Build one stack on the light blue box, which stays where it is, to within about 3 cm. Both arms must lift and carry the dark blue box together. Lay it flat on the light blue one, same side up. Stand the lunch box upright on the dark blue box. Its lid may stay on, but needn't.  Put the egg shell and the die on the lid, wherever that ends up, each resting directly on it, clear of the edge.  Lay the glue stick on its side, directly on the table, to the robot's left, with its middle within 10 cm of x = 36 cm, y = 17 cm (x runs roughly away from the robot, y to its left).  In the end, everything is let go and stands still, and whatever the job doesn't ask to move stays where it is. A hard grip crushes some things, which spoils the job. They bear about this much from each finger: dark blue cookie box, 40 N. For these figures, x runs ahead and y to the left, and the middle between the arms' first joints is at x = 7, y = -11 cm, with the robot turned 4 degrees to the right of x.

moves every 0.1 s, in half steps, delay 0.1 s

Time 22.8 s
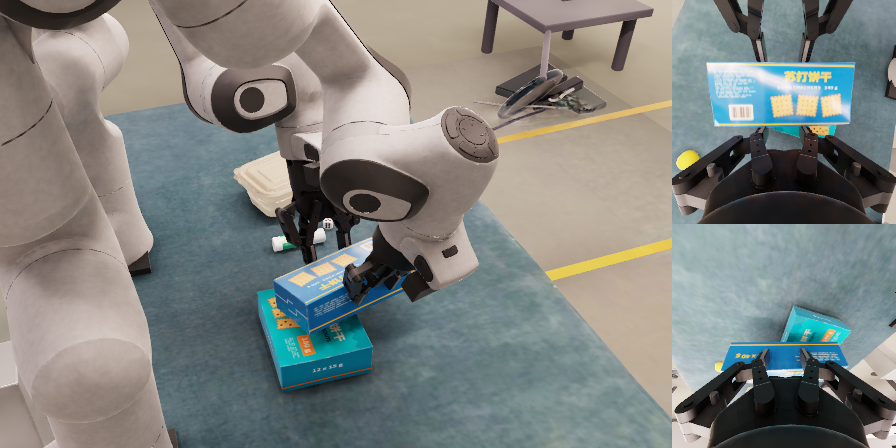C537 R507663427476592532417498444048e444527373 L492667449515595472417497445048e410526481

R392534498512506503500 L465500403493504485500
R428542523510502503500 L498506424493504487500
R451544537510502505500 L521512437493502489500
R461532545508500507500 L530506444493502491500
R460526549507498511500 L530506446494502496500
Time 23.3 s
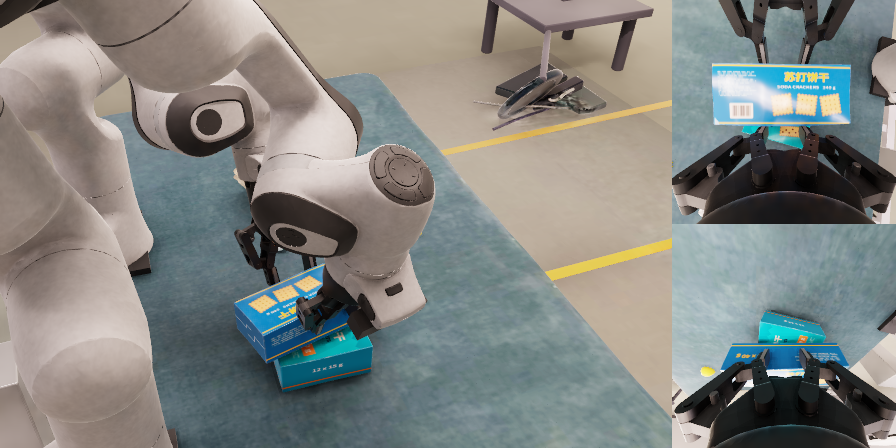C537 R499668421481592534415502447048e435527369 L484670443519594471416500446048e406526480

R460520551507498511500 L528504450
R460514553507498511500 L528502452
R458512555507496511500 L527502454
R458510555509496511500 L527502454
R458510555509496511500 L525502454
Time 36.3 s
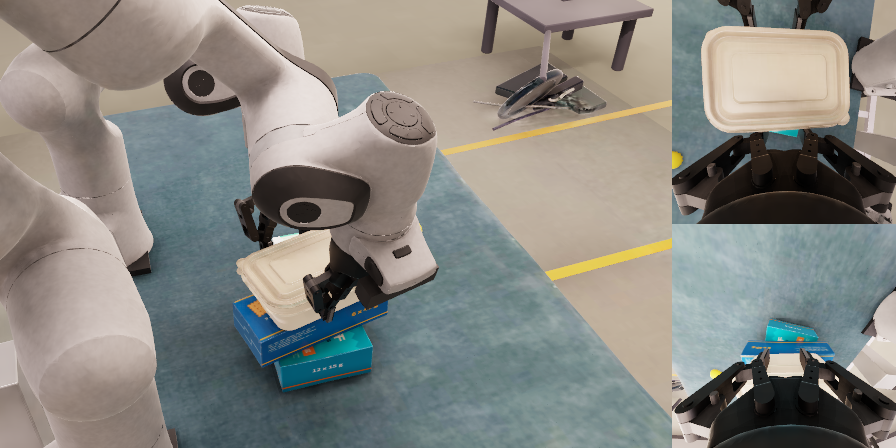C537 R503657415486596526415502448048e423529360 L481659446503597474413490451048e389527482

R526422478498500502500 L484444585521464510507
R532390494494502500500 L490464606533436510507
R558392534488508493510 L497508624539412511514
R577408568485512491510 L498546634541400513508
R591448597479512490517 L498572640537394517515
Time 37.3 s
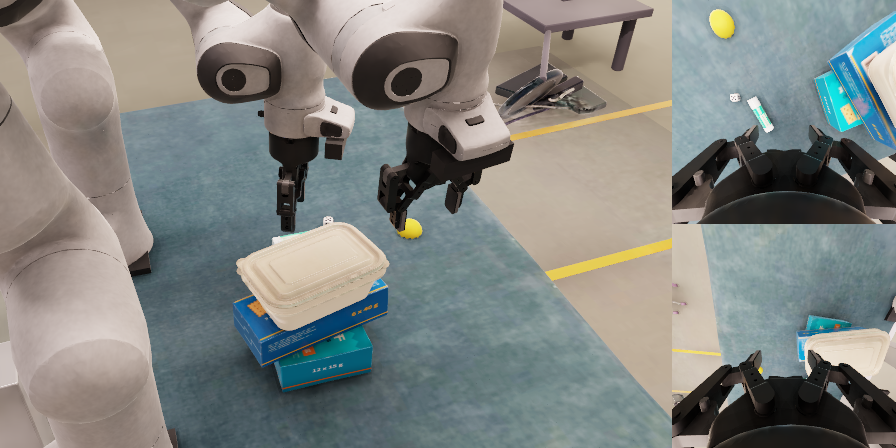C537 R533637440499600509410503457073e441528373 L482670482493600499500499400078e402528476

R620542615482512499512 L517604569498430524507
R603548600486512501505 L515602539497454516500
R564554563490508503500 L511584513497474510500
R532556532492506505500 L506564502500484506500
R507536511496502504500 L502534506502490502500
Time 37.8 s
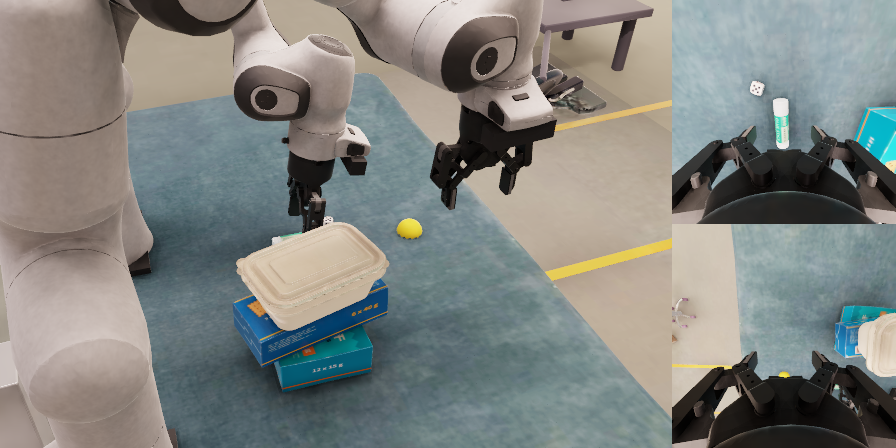C537 R551646457501600501407501463085e465533386 L484688490484598493529498404085e427530493

R496514502 L501512514506494500500
R494498500 L501498518508496499500
R494490500 L501492520510498499500
R492490497 L499492520510498499500
R492492497 L497492520508496501500
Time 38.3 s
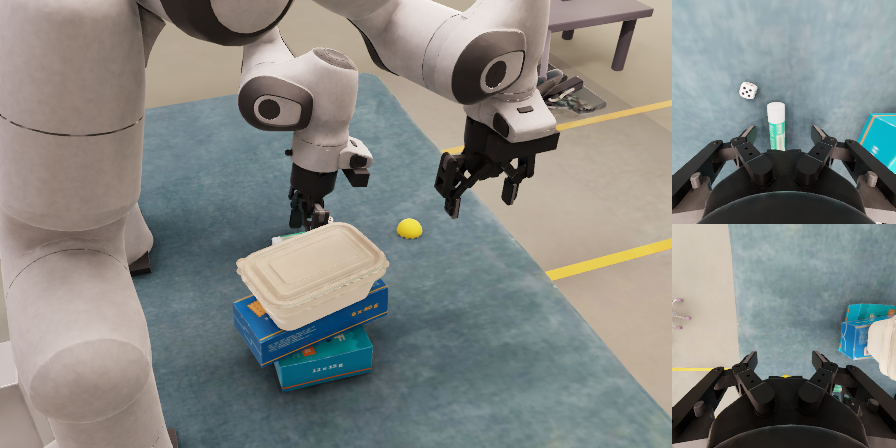C537 R552649458500600501407500463085e469535388 L484690489483598491530496405085e432532498

R490492497 L497492520508496501500
R490494497 L497492520508496501500
R490494497 L497492520508496501500
R490494497 L495494520508496501500
R490494497 L495494520508496501500
R492492497 L495494520508498501500
R492494495 L495494520508498501500
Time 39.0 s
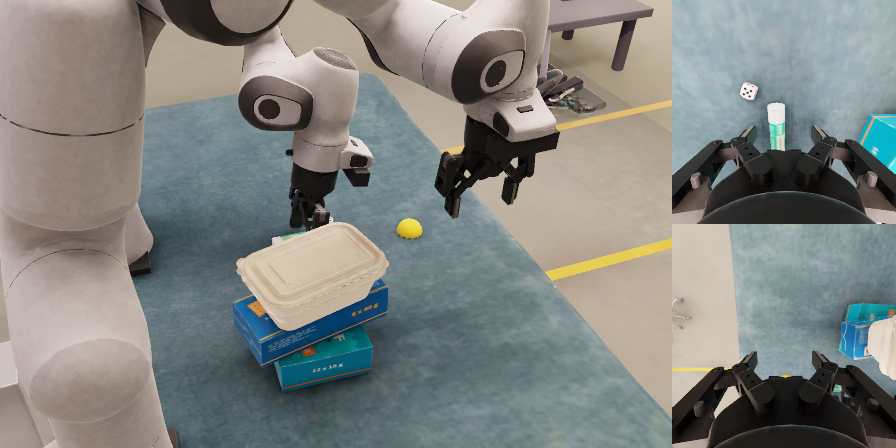C537 R552649458500600501407500463085e469535388 L485690489484598491531497405085e432532498

R492494495 L495494518508498501500
R494494494 L495494518508498501500
R494494494 L495494518506498500500
R495494492 L495492518506498500500
R494494494 L495492518506498500500
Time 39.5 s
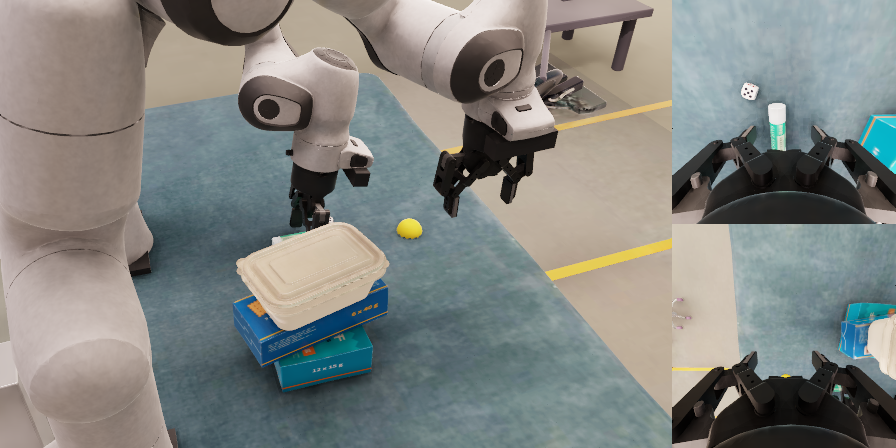C537 R551649459500600500407500463085e469535388 L485690489484598492531497405085e432532498

R495494492 L495492518506498500500
R495494492 L495494518506498500500
R495494492 L495492518506498500500
R495494492 L495492516506498500500
R495494492 L495492514506498500500
R495494492 L495494514506498500500
R495494492 L495492514506498500500
R495496492 L495494514506498500500
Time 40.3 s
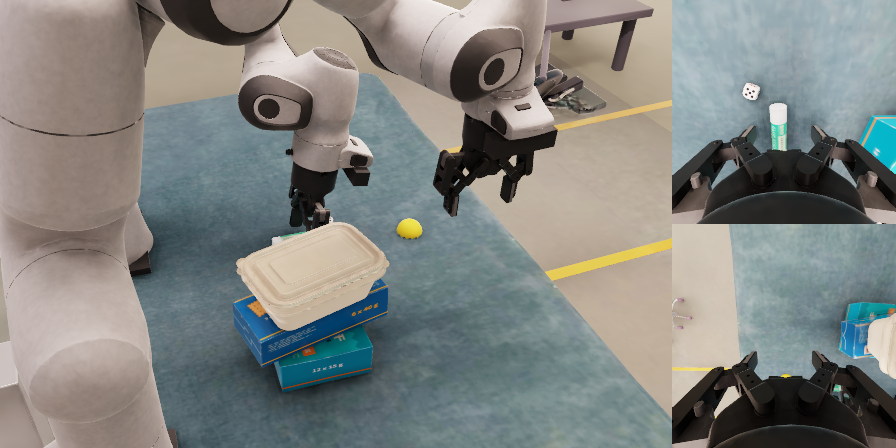C537 R551648459500600501407501463085e469535388 L485690490484598492531497405085e432532498

R495498492 L495494514506498500500
R494500494 L495494514506500500500
R496500498 L495492514506500500500
L495492514506500500500
L495494514506498500500
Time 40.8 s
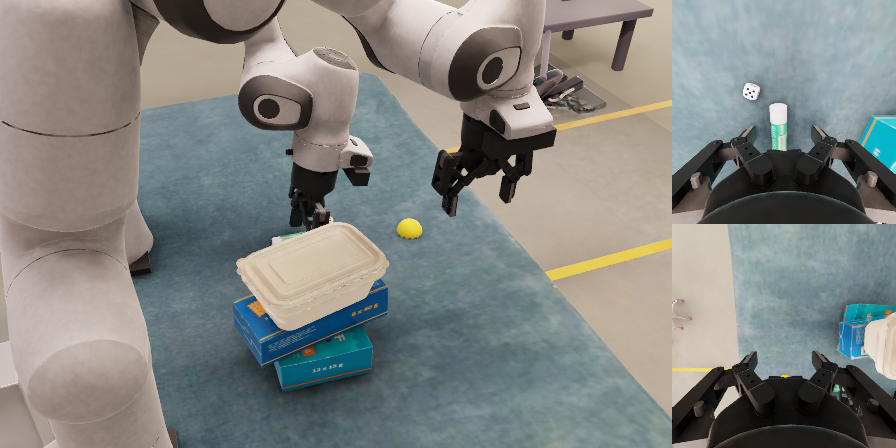C537 R551648458500600500407500463085e468535387 L485690490484598492531497405085e432532498

L495494514506498500500
L495492514506500500500
L493490518
L490488521
L490488523
L490486523
L490486521
L491486519
L491486519506502500460
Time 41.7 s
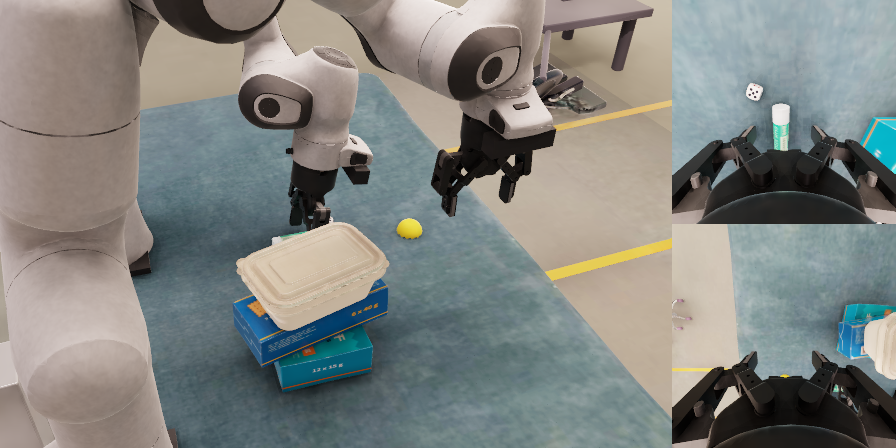C537 R551648458500600500407500463085e468535387 L485690491484598492532498405085e432532498

L489486517506502500460
L489488515506502500460
L487490513504502500460
L487492511504502500460
L485494509504502500460
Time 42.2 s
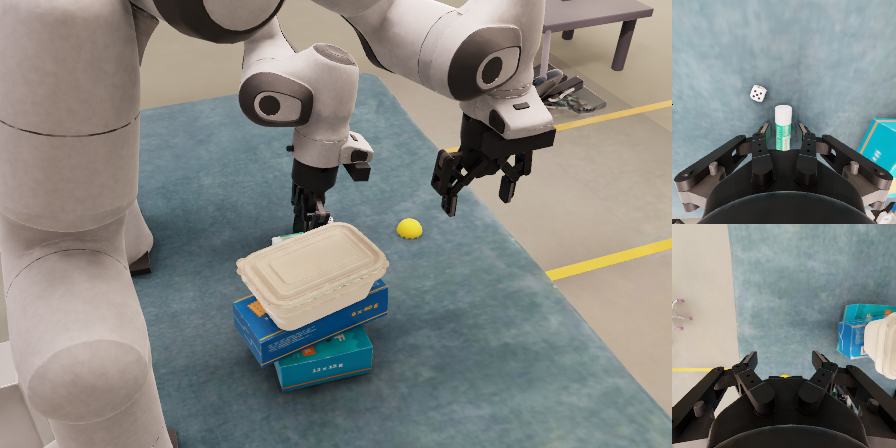C537 R551648458500600500407500463085e468535387 L485689492484598493533498406030e431532498

L485494509504502500470
L485494509504502502477
L485494509504502502477
L485494509504502500477
R495512516 L487476509
R490524531500502502500 L487458509
R475548566500504500500 L467436534
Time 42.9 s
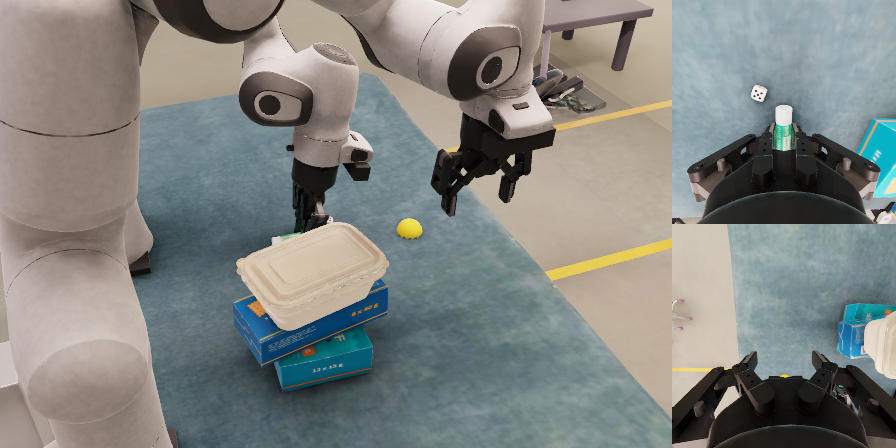C537 R550648458500600500407500464085e469535389 L485688492484598492533498406023e428531496

R467572596 L449420560
R458598631500504500500 L418434602506504500490
R457614653502506500500 L392454634508502499490
R458622663502506502500 L379480644508500499490
R462624666502506502500 L378496639
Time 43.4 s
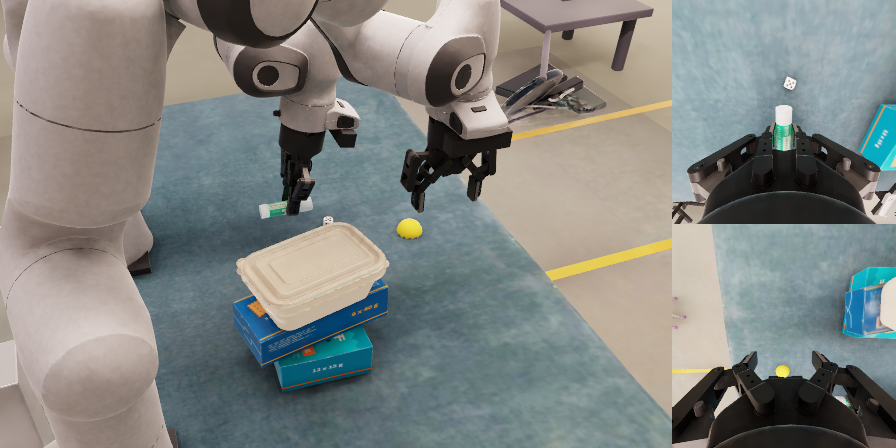C537 R539661478500600499406500467085e474541397 L475679508484598494531499405023e417527488

R469626654502506500500 L407522597
R476630643502506500500 L439544562
R493622602 L468550528
R507614567 L486554503
R519592536 L497544492
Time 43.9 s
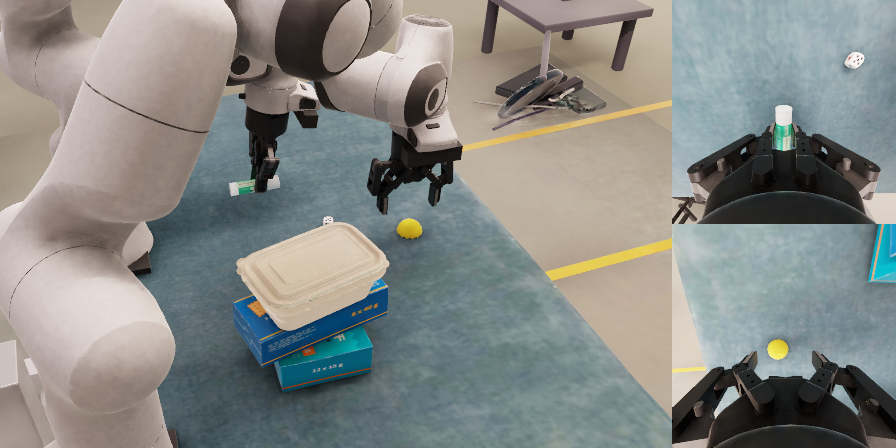C537 R530682500498600499405498470085e482554412 L463683523484599496531501405023e415527490

R525570520 L499532490
R521542514 L501520492
R517524513 L502510498
R513514515 L502508500
R511510515 L502506500
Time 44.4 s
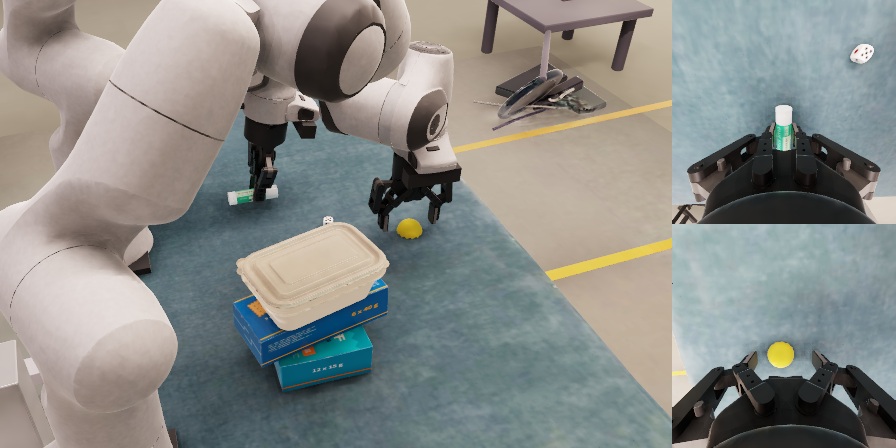C537 R532689500498600499404497471085e485560415 L462686521484598494531500405023e418528494

R511512513 L502506500
R511514511 L502506500
R509514509 L502506500
R509514509 L502506500
R509514511 L502506500
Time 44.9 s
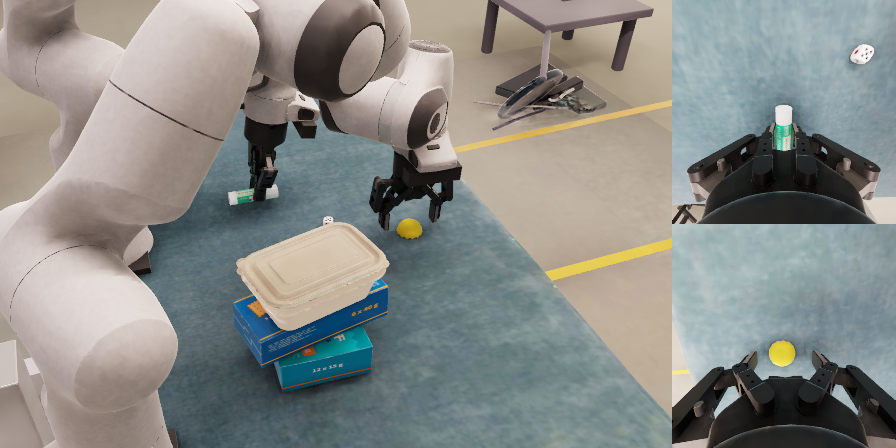C537 R532689501498600499404498470085e485560416 L463686521484599495531500405023e418528494

R507514511 L500506498
R507514511 L500506498
R507514509 L500506496
R507514509 L500504498
R507512509 L500504496
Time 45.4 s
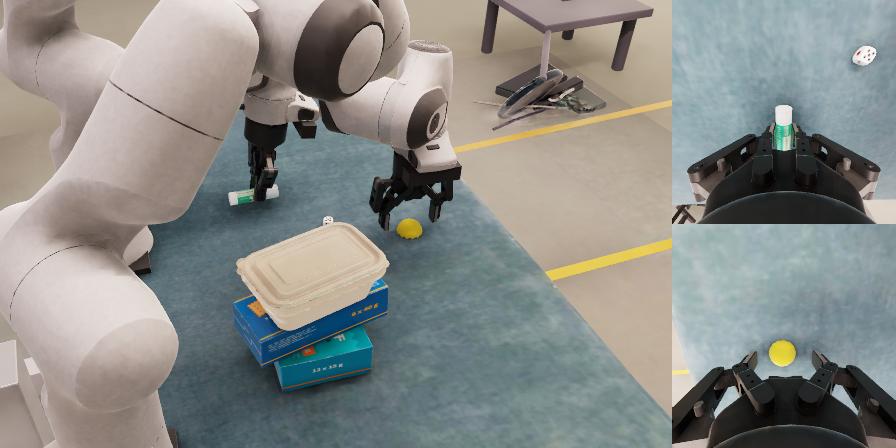C537 R532689501498600499405498470085e485560416 L462686522484599495532500405023e418528495

R507512509 L502504498
R507512509 L502504498
R507512509 L502504498
R507512509 L500504496
R507512509 L502504496
R504510506 L502502496
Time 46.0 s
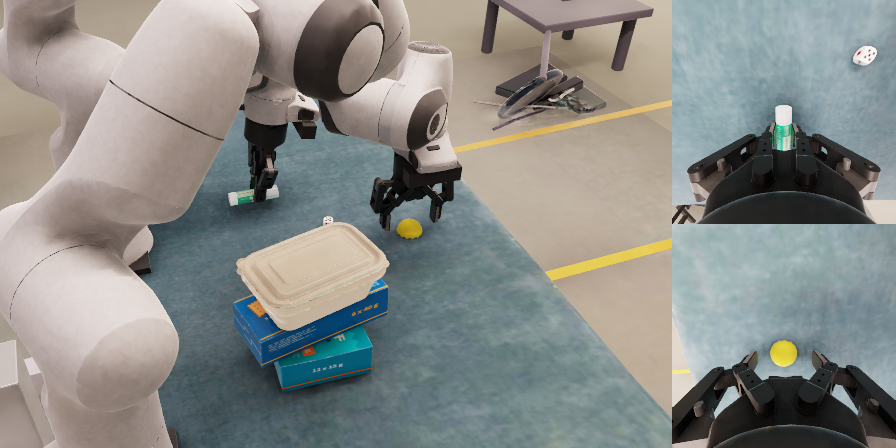C537 R533690501499600499405499470085e485561416 L462686522484599495532500405023e419528495

R502506504 L502502498
hold
hold
hold
hold
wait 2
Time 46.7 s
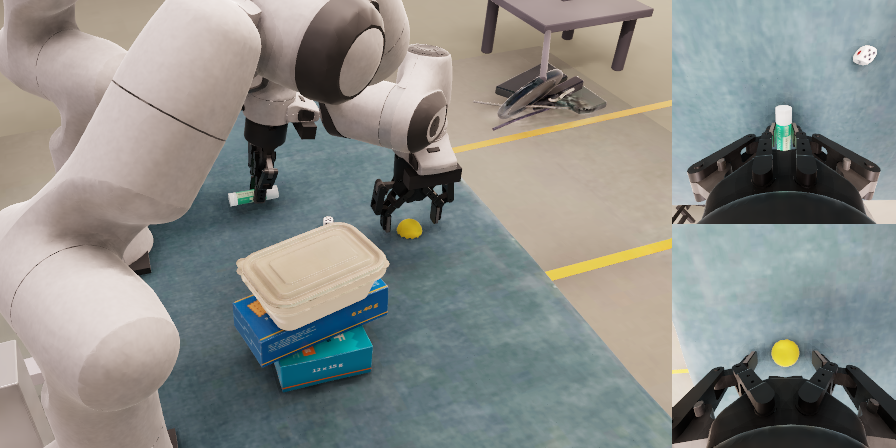C537 R533691502500600499405499470085e485562417 L462687521484599495532500405023e419528495

R500498498500500500460
R500496498500500500460
R500498498500500500460
R500498498500500500460
R500498498500500500460
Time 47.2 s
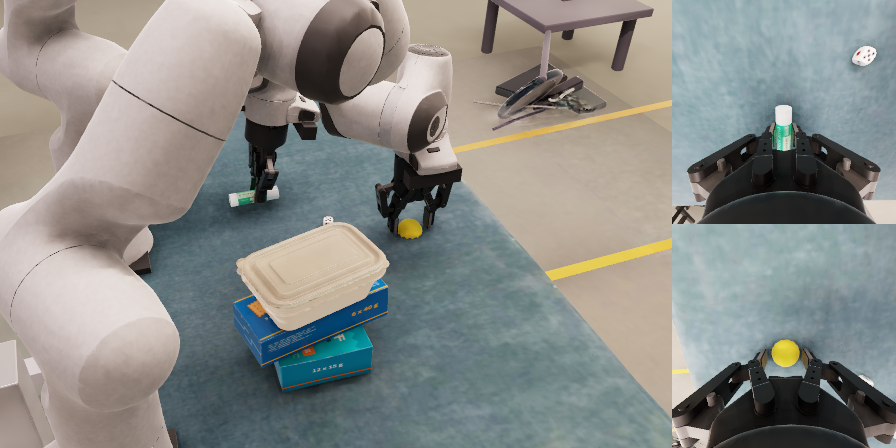C537 R533691502500600499405500470042e485562417 L463687521484599495532500405023e419528496

R498498500500500500460
R498500498500500500460
R498500498500500500460
R498480498500502500460 L498504500
R498462498 L498506500
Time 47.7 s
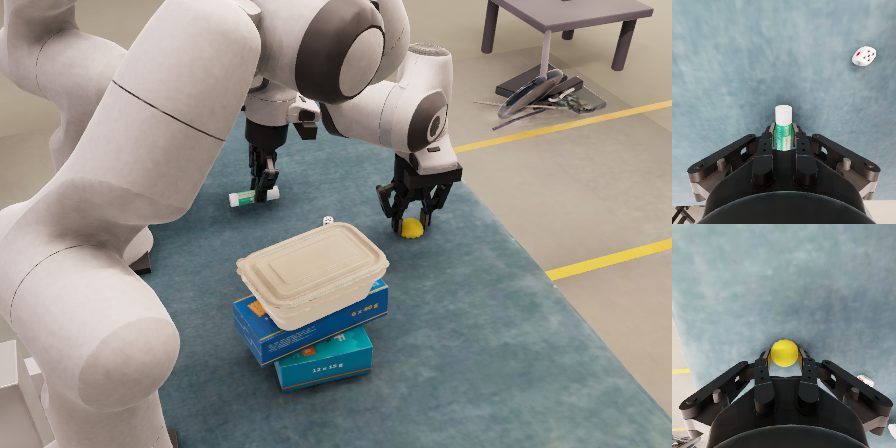C537 R533691502500600500404500470041e485562417 L463687521484599495532500405023e419528496

R495420492500506500490 L500508498500500500531
R489382483500508500490 L500506498498500500531
R473344458498514502490 L500504498498500500531
R455324433498518504490 L500502500500500500523
R427332396500522506490 L500482500500500500511
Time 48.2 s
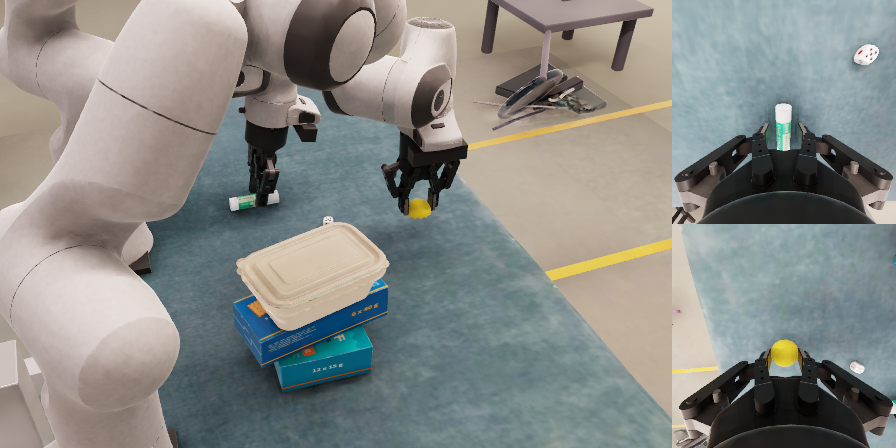C537 R536674502503600500403503476041e479553412 L463688521484598495532500405054e419528496

R409348367499526508490 L500462500
R395374340499528508490 L531438486500510496507
R391394324499528508490 L558416472503524490507
R387408317501528508490 L604426447507540484519
R385412317501530508490 L636446428508550478513
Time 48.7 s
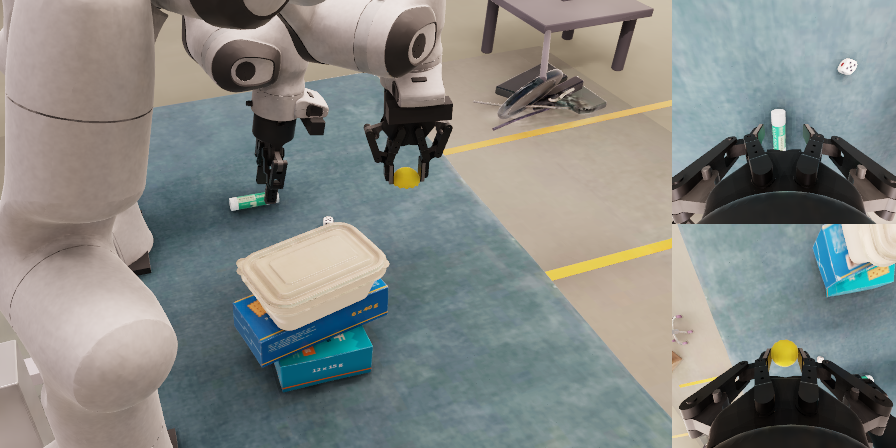C537 R524650481503600499400502491041e461535394 L471681519487599496525499403061e419528493

R387414317502530506490 L644478416506554476522
R389412319502530504490 L644508416500552476511
R389416321502530504490 L605544439497538484511
R391420322504530502490 L567574459493522491500
R400470336504530502490 L534578476490510497500
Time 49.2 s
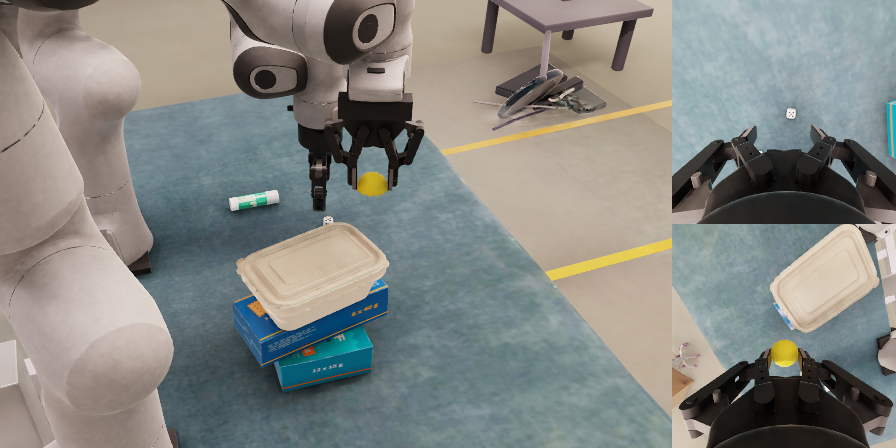C537 R509634453501600497400501509041e437528372 L495680507501600504496504400085e423529494

R406520353506528502490 L513572487490504501500
R427564394506522502490 L504546494494502502500
R447586430506516504490 L504522498
R469578464506510504490 L504502500
R479564480504508504490 L504494502
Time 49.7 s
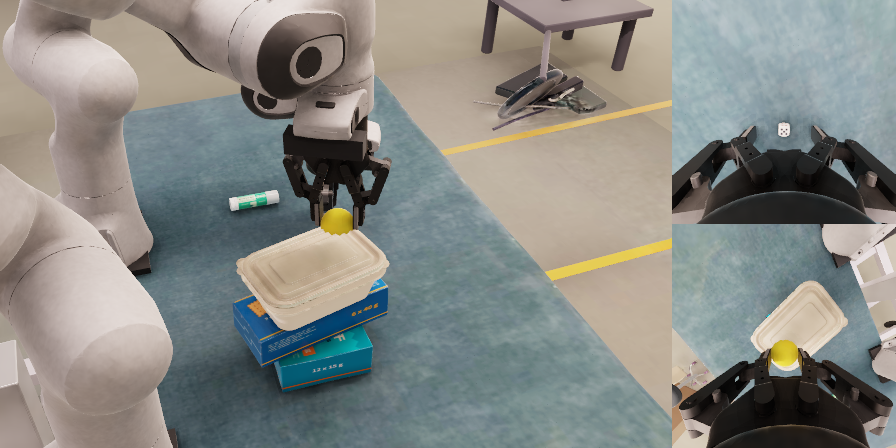C537 R499640435502600498402502520041e420529359 L496690505500600498495498400085e433534506

R485540491504506504490 L504492502
R486526495504504506490 L502492504
R488518497504504506490 L500492504
R488516497504504506490 L500492506
R488516497504504506490 L500494506
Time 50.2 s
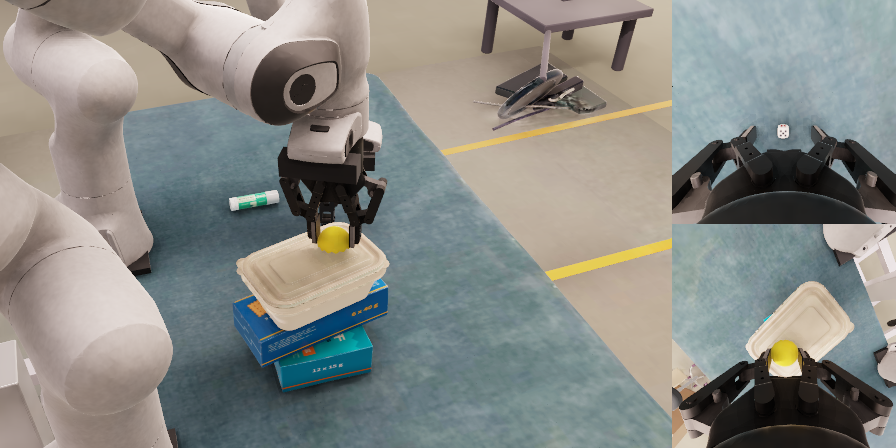C537 R499643434503600498402503521041e420529359 L496690504500600498494498400085e434535506

R488516497504504506490 L500494506
R488516497504504506490 L500494506
R490516495 L500492504
R494512496 L500492504
R496508498 L500492504
L500492504
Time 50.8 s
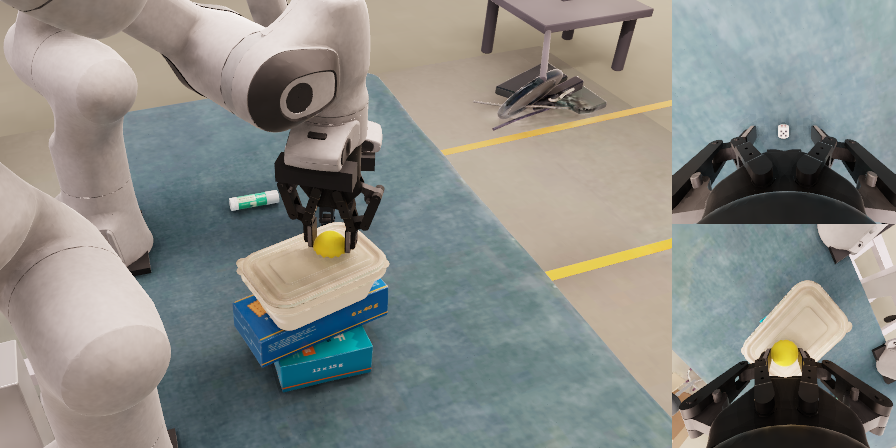C537 R498645434500600500403500524041e420529360 L496690504500600498494498400085e434535506

L498492504
L498492504
L498492504
L498492504
L498492504
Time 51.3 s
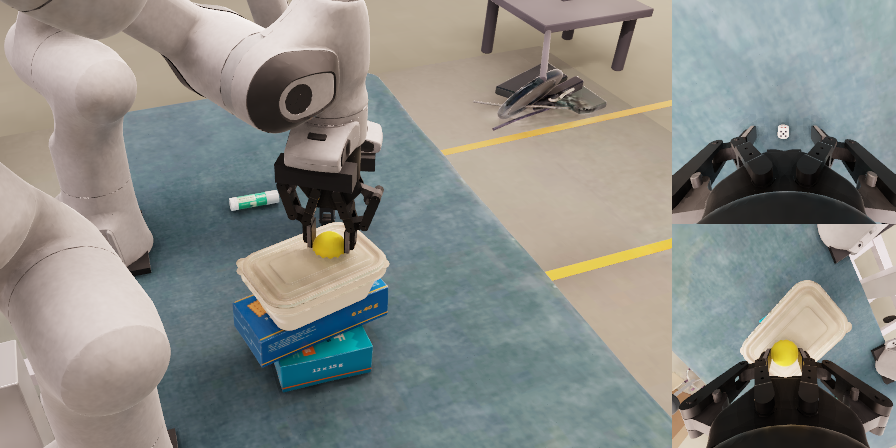C537 R497645434500600500403500523041e420529360 L497690504500600499494499400085e434534506

L498492504
L498492504
L498492504
L496496502
L494498502
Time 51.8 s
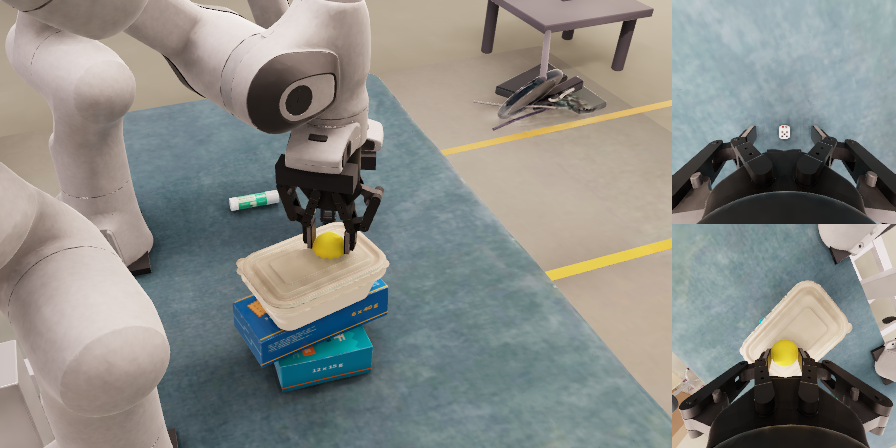C537 R497645434500600500403500523041e420529360 L497689505501600500494500400085e434534505

L492500499
L490502499
L490502499
L490502499
R500502500 L488502497500498502460
R500506500 L486500497500500502460
R500506500500500500529 L486502497500500502460
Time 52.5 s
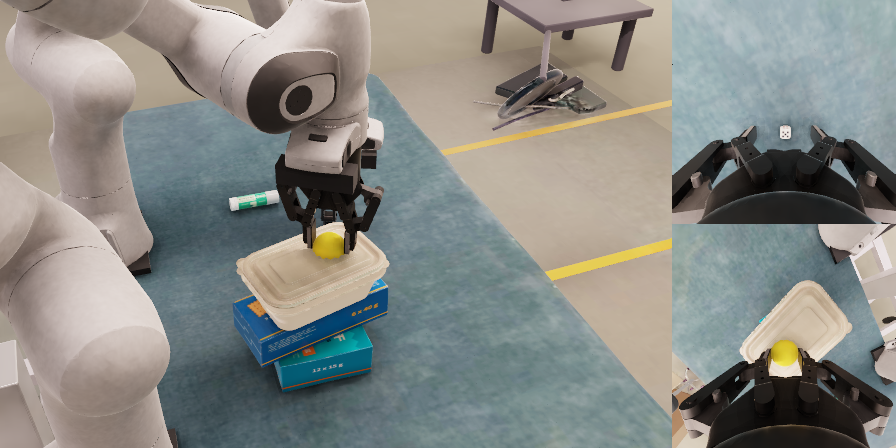C537 R497645434500600500403500523041e420529360 L497689505501600500494500400069e433534505

R500506500498500500529 L486502497500500502460
R500504500498500500529 L488502497500500502460
R500502500500500500522 L488502497500500502460
R502482500500500500511 L488502497500500502471
R502462498 L488502497500500502484
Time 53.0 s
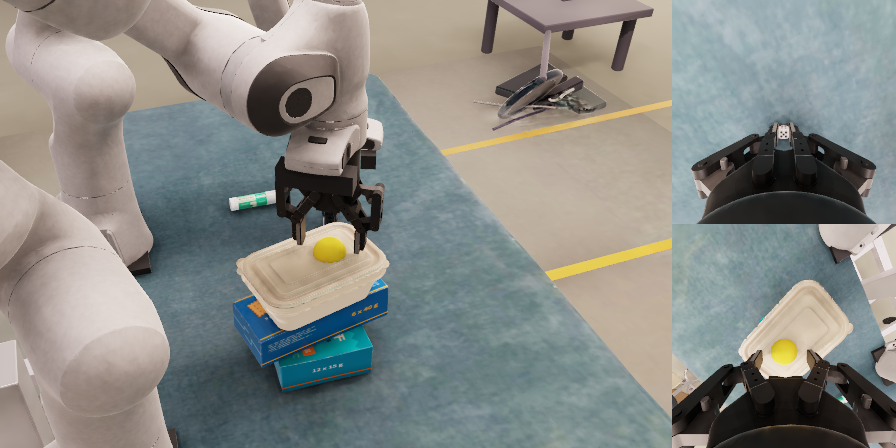C537 R497646434500600500403500522070e420529360 L497689505501600500494500400016e433534504

R508432471 L488502497500500502484
R512406443 L488502497500500502484
R522406389500500498505 L490482497
R529416346500500496505 L492462497500496502490
R532432312500500494508 L494420494500494502490
